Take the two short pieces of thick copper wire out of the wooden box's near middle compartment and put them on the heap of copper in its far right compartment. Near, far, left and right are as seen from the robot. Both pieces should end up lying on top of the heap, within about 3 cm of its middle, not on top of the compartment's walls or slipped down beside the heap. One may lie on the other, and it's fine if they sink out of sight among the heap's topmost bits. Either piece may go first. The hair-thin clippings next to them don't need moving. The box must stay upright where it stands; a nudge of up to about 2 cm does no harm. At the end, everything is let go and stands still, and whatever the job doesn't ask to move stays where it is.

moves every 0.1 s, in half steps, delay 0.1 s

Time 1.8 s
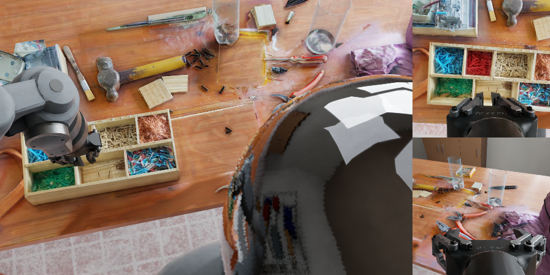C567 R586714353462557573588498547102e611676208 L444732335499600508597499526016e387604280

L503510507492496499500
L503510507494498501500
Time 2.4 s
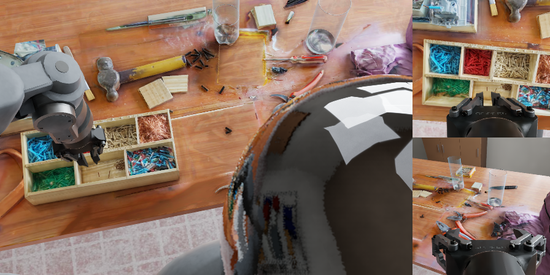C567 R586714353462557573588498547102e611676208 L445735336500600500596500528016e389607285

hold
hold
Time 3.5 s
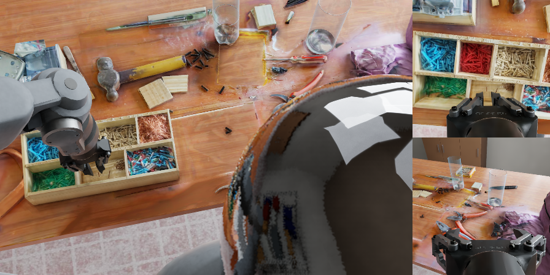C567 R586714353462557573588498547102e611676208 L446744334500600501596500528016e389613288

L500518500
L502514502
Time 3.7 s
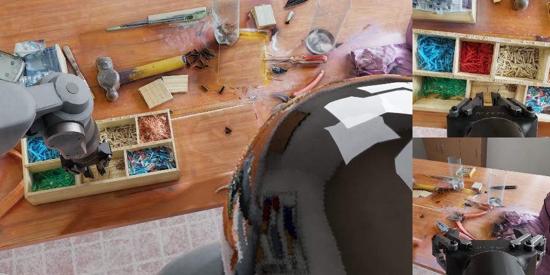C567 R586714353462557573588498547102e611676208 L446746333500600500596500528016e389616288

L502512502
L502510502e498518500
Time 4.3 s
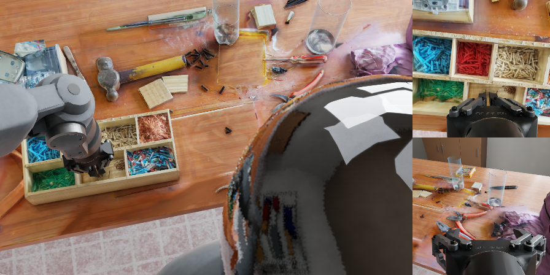C567 R586714353462557573588498547102e611676208 L447748334501600500596499528004e389618288

L492508497e497512495
L492506497
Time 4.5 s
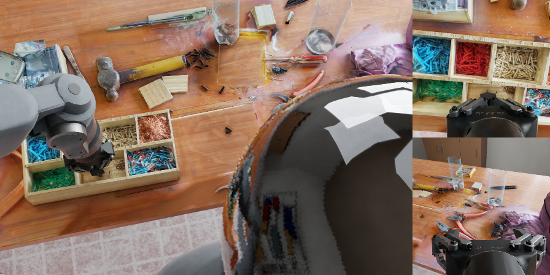C567 R586714353462557573588498547102e611676208 L447748334501600500596499528001e388619288

L492492497
L493476495
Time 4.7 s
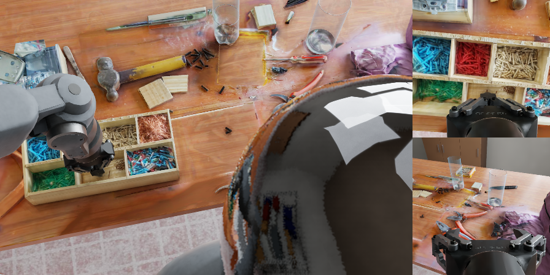C567 R586714353462557573588498547102e611676208 L447748334500600500596500528001e388619287

L500438498
L504412501
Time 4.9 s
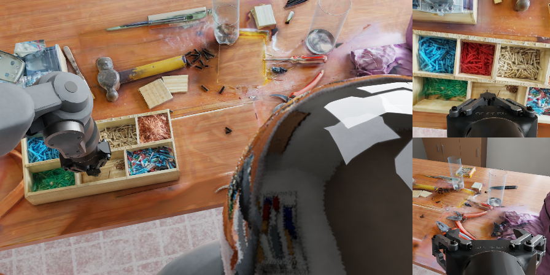C567 R586714353462557573588498547102e611676208 L445744333499600500596501529001e387617285

L505440505e488488474
L506482501e494504489
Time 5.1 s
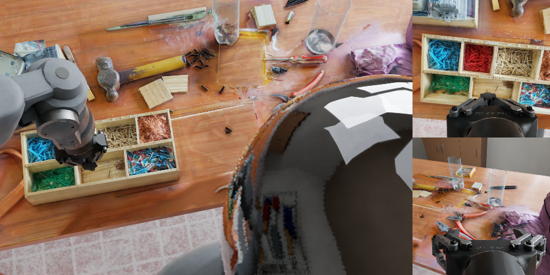C567 R586714353462557573588498547102e611676208 L445736334499600500596501529001e386615282

L503502494
hold
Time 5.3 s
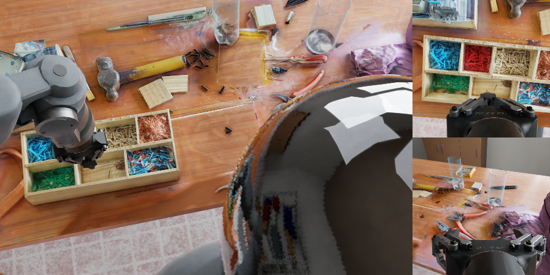C567 R586714353462557573588498547102e611676208 L446735334499600500596501528001e386615281

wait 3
L524490516
L547480534
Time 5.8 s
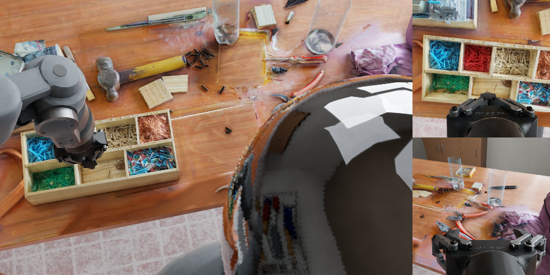C567 R586714353462557573588498547102e611676208 L447735334500600500596500528001e386615282

L546478540
L544488540
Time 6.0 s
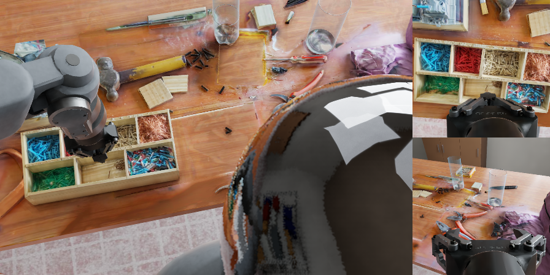C567 R586714353462557573588498547102e611676208 L452732337500600500596500528001e389615287

L552498541e513586533
L554498540
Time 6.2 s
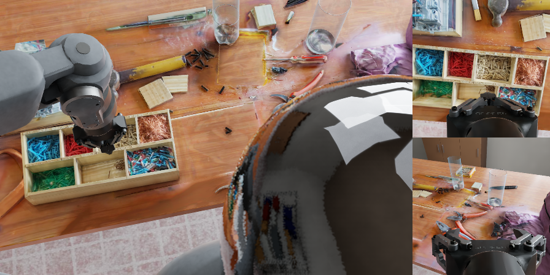C567 R586714353462557573588498547102e611676208 L456731341499600500596501528001e390621290

L554502541
L552504541
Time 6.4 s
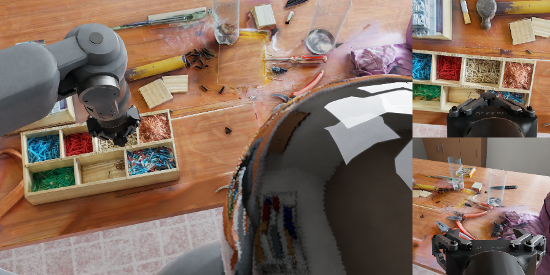C567 R586714353462557573588498547102e611676208 L461731345499600500596501528001e392628294

L549506537
L528504525
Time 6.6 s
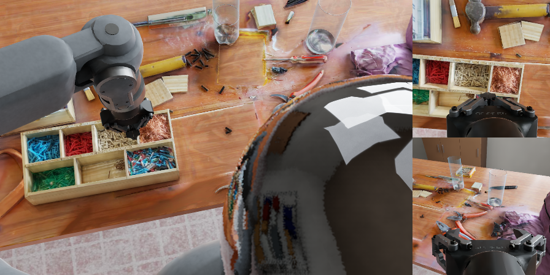C567 R586714353462557573588498547102e611676208 L466732349499600500596501528001e395632298

L521510518
L520514515
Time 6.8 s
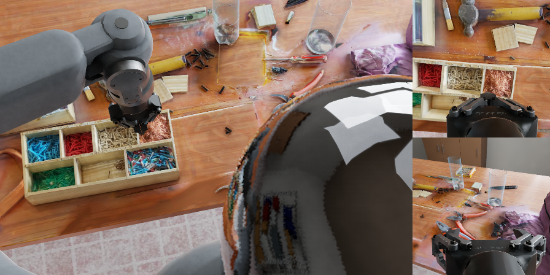C567 R586714353462557573588498547102e611676208 L469732351500600500596500528001e397633300

L522514516
L516512515
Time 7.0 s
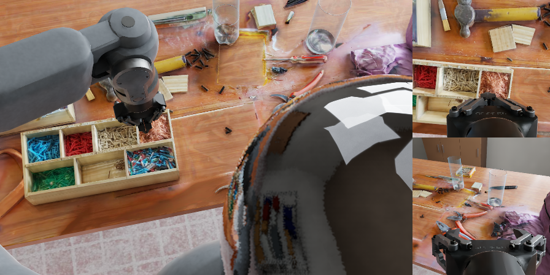C567 R586714353462557573588498547102e611676208 L471734352500600500596500528001e399634303

L512512510
L511510508e512492514
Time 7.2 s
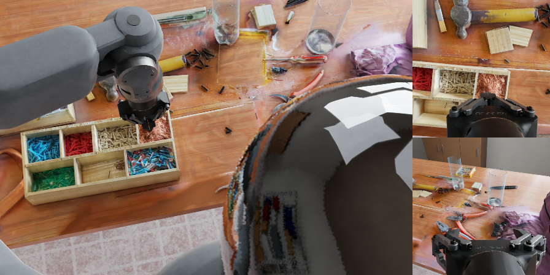C567 R586714353462557573588498547102e611676208 L473735354500600500596500528001e400635304

L509508508e510490514
L507506509
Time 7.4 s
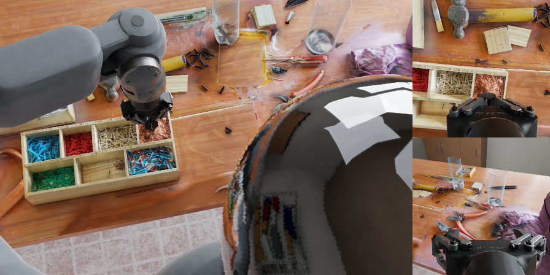C567 R586714353462557573588498547102e611676208 L474736354500600500596500528001e401635305

L509508508
L509508506
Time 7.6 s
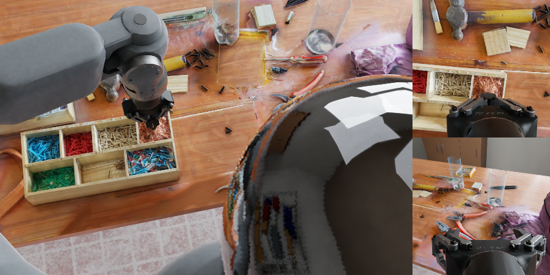C567 R586714353462557573588498547102e611676208 L474736355500600500596500528001e402634306

L506506503
L502502500
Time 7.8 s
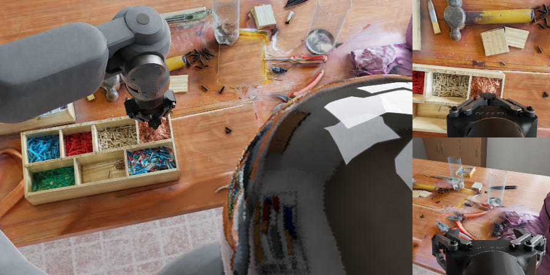C567 R586714353462557573588498547102e611676208 L475737356500600500596500528001e403635307

L502502500
hold
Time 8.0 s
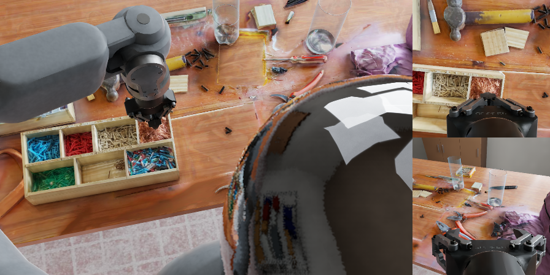C567 R586714353462557573588498547102e611676208 L475737356500600500596500528001e403635307

L502500500500500500515
L502498500500500500515
L483480483500510500511
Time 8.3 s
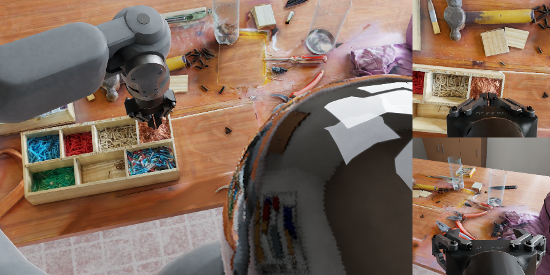C567 R586714353462557573588498547102e611676208 L475737356500600500596500528008e403634307

L464462463500522500500
L449472453500524500500
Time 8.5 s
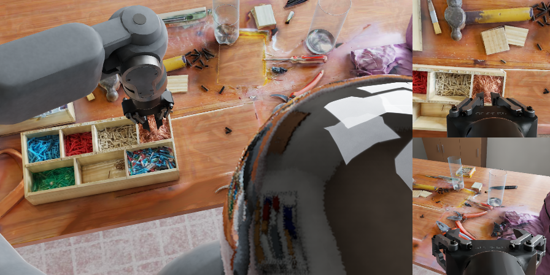C567 R586714353462557573588498547102e611676208 L473734354500600500597500523015e401633305

L450490449500524500500e463448455
L464498460498516500500e478444472
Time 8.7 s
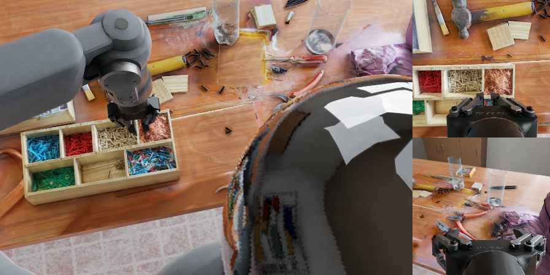C567 R586714353462557573588498547102e611676208 L467732349500600500599500514015e396630300

L462500463500516502500
L462504461500518500500
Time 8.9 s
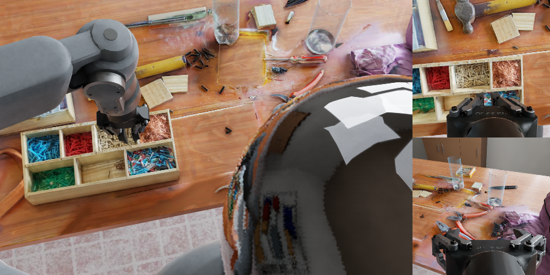C567 R586714353462557573588498547102e611676208 L463731346500600500600500508015e393625296

L464506460498516500500e480470464
L483502479500508500500e494464489
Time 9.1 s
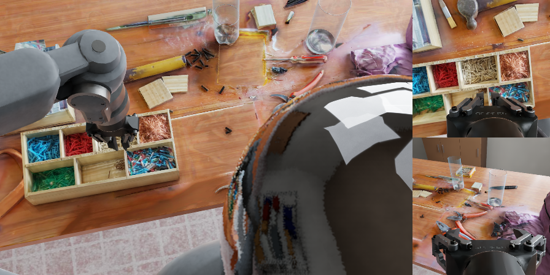C567 R586714353462557573588498547102e611676208 L459732342500600500600500502015e391623292

L483506483500506500500
L481510481500508500500
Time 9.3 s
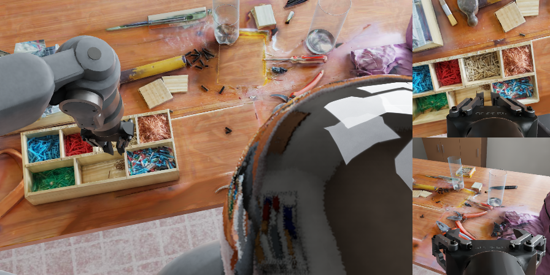C567 R586714353462557573588498547102e611676208 L457732340500600501600500499015e390620290

L481510481498508500500e494482487
L489508484498506500500e501476496
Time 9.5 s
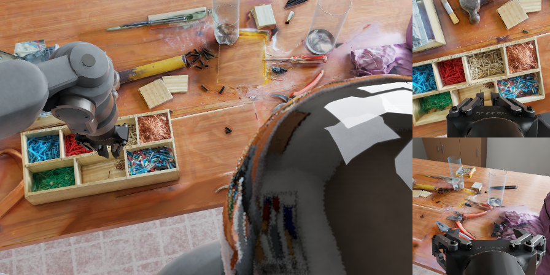C567 R586714353462557573588498547102e611676208 L455733338500600500600500496015e389620289

L488504490500506502500
L492504488
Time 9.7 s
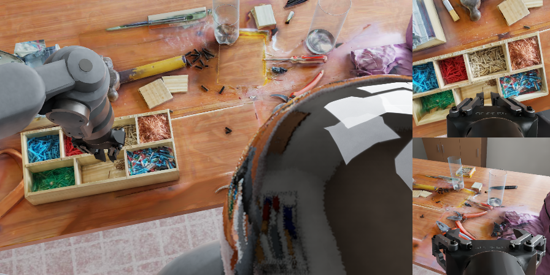C567 R586714353462557573588498547102e611676208 L454734337500600500600500494015e389618288

L491504490500504500500
L491506490e502478498
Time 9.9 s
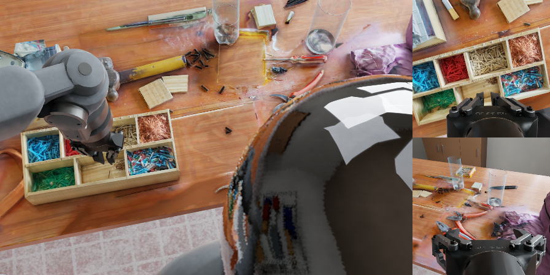C567 R586714353462557573588498547102e611676208 L453734336499600500600501492015e389617287

L494506489500504498500e504472501
L493504493
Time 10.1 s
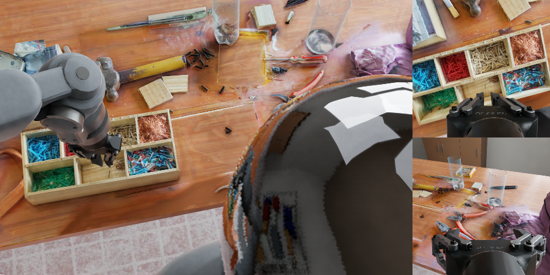C567 R586714353462557573588498547102e611676208 L452735335500600500600500492015e388616287

L497502495
hold
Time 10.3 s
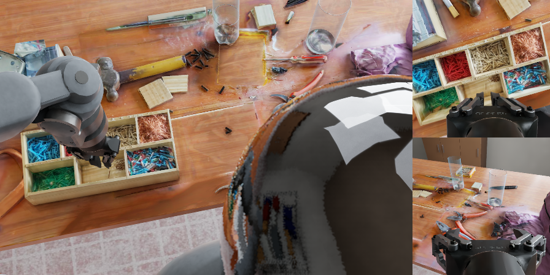C567 R586714353462557573588498547102e611676208 L451735334500600501600500490015e389614287

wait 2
L500518498
L501538496
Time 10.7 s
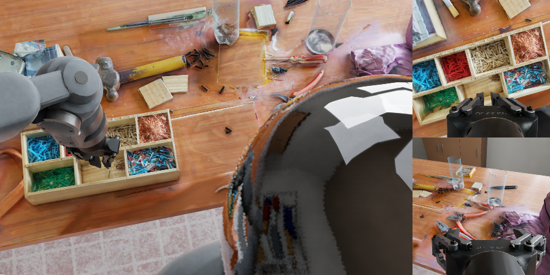C567 R586714353462557573588498547102e611676208 L451736335500600501600500490015e389615287

L499544494e516500527
L498540498e519492532
